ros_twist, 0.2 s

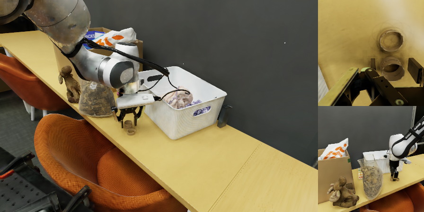R 687 -7 21, 0 0 -100, -80 60 0, 55. Camera 164 -445 544, 74 42 -53, 53 -85 7

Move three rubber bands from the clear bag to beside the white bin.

twist: {linear: {x: 0.001, y: 0.000, z: 0.085}, angular: {x: 0.00, y: 0.00, z: 0.00}}
gripper: {position: 0.055}
